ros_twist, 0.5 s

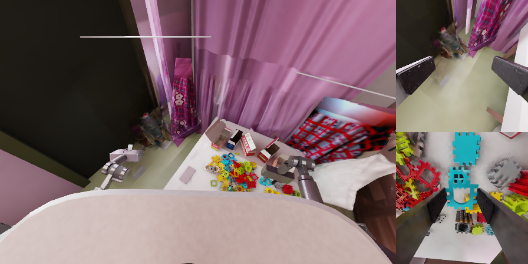R 396 -512 78, 0 -1 -100, -33 -94 1, 50. L 554 424 211, 75 0 -66, 0 -100 0, 94. Base. Camera 59 -3 1037, 63 0 -78, 2 -100 2

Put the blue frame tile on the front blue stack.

right_twist: {linear: {x: 0.020, y: 0.002, z: -0.040}, angular: {x: 0.01, y: 0.01, z: 0.00}}
right_gripper: {position: 0.044}
left_twist: {linear: {x: 0.000, y: 0.000, z: 0.000}, angular: {x: 0.00, y: 0.00, z: 0.00}}
left_gripper: {position: 0.094}
cmd_vel: {linear: {x: 0.000, y: 0.000}, angular: {z: 0.000}}
